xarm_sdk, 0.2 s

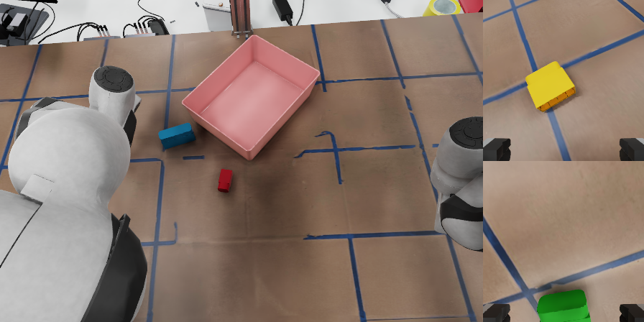R 383 -460 78, -11 -30 -95, 93 -37 2, 77. L 571 366 98, 4 45 -89, 92 -37 -15, 78. Camera 170 -18 804, 42 4 -91, -2 -100 -6
right.set_servo_cartesian([383.4, -460.2, 78.1, 179.1, 18.6, 67.8])
right.set_gripper_position(840)
left.set_servo_cartesian([571.2, 365.6, 98.0, -170.6, -25.1, 63.8])
left.set_gripper_position(850)

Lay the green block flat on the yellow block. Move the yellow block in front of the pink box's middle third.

right.set_servo_cartesian([364.7, -501.2, 86.2, 179.5, 19.2, 76.0])
right.set_gripper_position(847)
left.set_servo_cartesian([580.7, 378.1, 92.3, -175.1, -28.9, 78.7])
